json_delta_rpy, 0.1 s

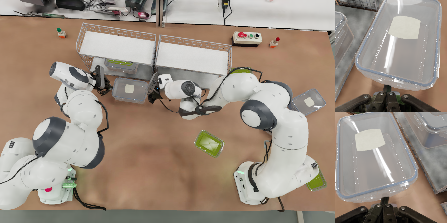R 453 57 46, 24 56 -79, 92 -38 0, 0. L 481 269 44, 9 -59 -80, -99 -14 -1, 0. Camera -2 0 1176, 29 -5 -95, 1 -100 5

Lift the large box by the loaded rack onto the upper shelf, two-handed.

{"right": {"position": {"x": 0.7, "y": 6.1, "z": 24.6}}, "left": {"position": {"x": 0.4, "y": 6.4, "z": 24.4}, "rotation": {"roll": -0.1, "pitch": 0.0, "yaw": -0.1}}}
